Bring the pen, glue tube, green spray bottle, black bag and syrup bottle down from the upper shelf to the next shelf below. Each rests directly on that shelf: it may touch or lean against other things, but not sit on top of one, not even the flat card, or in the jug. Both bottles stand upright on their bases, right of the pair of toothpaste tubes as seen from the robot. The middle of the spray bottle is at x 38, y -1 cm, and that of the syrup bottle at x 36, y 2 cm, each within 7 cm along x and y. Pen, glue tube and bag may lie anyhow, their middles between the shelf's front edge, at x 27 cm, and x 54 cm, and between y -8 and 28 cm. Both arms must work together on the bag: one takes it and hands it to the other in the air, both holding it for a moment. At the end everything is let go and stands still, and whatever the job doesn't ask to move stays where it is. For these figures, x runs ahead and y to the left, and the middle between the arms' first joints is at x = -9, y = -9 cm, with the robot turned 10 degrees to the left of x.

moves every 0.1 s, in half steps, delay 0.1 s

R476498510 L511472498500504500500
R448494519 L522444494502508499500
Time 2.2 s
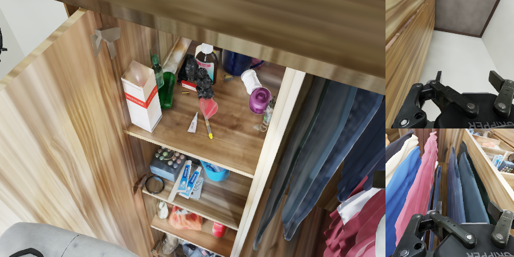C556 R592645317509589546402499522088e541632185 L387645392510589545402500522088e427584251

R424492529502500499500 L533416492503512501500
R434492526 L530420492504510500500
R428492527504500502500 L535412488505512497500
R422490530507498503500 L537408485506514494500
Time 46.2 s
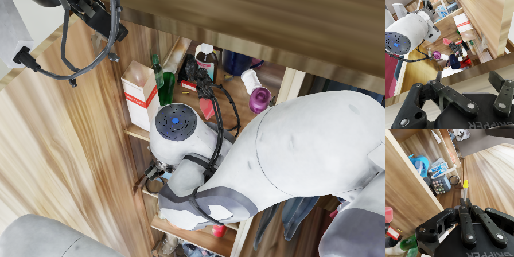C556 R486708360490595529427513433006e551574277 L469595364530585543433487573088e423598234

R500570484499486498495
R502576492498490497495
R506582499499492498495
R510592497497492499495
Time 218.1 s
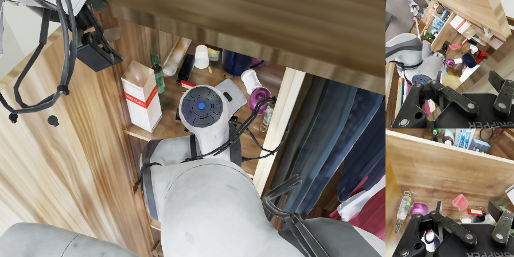C556 R512693387508585552401499516088e520585255 L471595355527588539473468591088e434599228

done
